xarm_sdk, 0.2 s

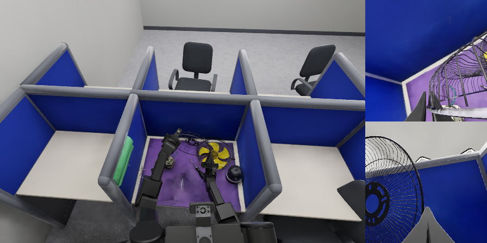R 536 -127 221, 77 -6 64, 2 -99 -12, 0. L 616 109 297, 81 -14 -58, -43 -81 -40, 6. Camera -106 77 1304, 65 -3 -76, -4 -100 0
right.set_servo_cartesian([535.9, -127.1, 221.2, -10.8, -49.3, -170.7])
right.set_gripper_position(0)
left.set_servo_cartesian([616.0, 109.2, 296.7, -145.0, -45.2, -54.4])
left.set_gripper_position(54)

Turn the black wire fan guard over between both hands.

right.set_servo_cartesian([522.0, -129.3, 214.1, -10.6, -48.8, -170.7])
left.set_servo_cartesian([614.8, 102.7, 297.5, -145.3, -45.9, -54.7])
left.set_gripper_position(0)
